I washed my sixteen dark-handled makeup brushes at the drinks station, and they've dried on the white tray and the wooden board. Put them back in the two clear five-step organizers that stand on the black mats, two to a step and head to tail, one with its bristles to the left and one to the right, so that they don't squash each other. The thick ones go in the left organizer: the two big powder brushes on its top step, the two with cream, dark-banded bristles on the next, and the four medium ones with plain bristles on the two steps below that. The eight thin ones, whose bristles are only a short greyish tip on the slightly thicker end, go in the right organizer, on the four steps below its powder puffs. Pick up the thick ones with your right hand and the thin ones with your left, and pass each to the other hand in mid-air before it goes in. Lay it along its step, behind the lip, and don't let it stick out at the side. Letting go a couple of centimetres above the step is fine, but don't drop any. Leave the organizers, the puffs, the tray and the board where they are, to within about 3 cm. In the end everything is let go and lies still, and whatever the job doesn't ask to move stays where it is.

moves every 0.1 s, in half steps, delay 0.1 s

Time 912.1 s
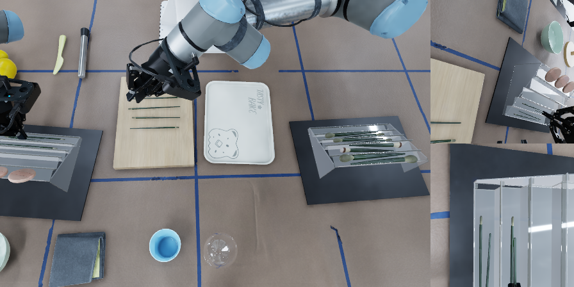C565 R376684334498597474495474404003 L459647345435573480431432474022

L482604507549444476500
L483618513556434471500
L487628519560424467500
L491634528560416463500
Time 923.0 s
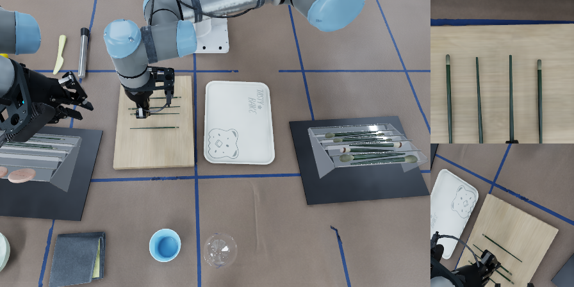C565 R436638331538590523423544454031 L459691361500600500506500400004

hold
L496498498500504502497
L486488491496514506497
L469472478489528513497
L450450465481544523497
L432426451472560531497
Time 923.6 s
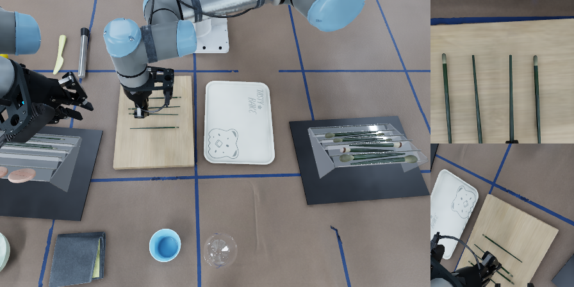C565 R436638330538590523423544454031 L457690360498600498501498400004

L421404440462574536497
L411382434454584540497
L407360431444590541497
L409344433438592541497
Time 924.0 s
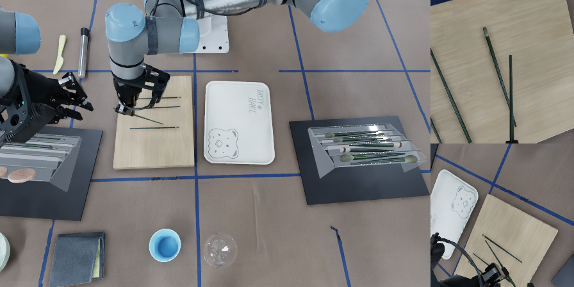C565 R436638330538590523423544454031 L448680354481597488474483405004

L415332438432592539497
L425328444428586534497
L436332453428576530497
L450344461433566527497
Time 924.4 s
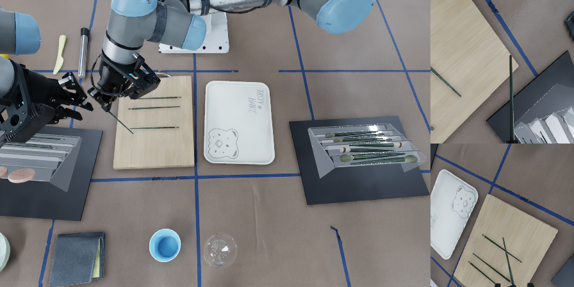C565 R436638330538590523423544454031 L437660346458587474447454429004

L461368470443552521497
L475400479457538516497
L487434485472524509497
L494462492484512505497
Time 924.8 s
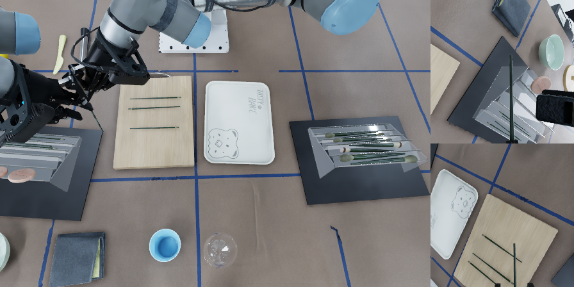C565 R436638330538590523423544454031 L431644343443575466439434457004

L500480494492506504497
L502490496
L502496496
L504498496
